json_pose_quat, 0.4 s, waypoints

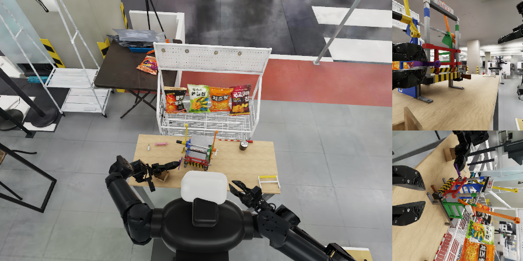R 267 -185 191, 69 59 -42, 65 -76 0, 22. L 417 133 95, 31 -95 1, 0 -1 -100, 10. Camera -125 42 1408, 52 -1 -85, 2 -100 3
{"right": {"position": [0.267, -0.185, 0.191], "rotation": [0.185, -0.791, -0.290, -0.506], "gripper": 0.022}, "left": {"position": [0.417, 0.133, 0.095], "rotation": [0.110, -0.109, 0.696, -0.701], "gripper": 0.010}}

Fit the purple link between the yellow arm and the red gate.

{"left": {"position": [0.416, 0.126, 0.095], "rotation": [0.107, -0.106, 0.696, -0.702], "gripper": 0.000}}
